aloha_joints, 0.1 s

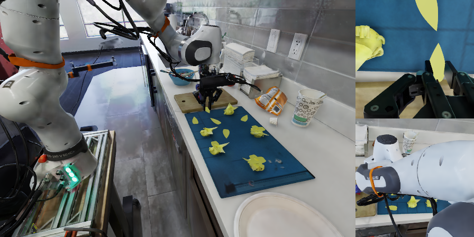R joints -1 19 15 -120 -8 140 -70, 569 137 34, 2 0 -100, -100 3 -2, 24. Camera 289 -535 451, 17 82 -55, 97 -22 -4
[-0.013, 0.327, 0.254, -2.100, -0.139, 2.442, -1.220, 0.27]

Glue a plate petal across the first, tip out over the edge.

[-0.019, 0.324, 0.258, -2.106, -0.129, 2.445, -1.238, 0.00]
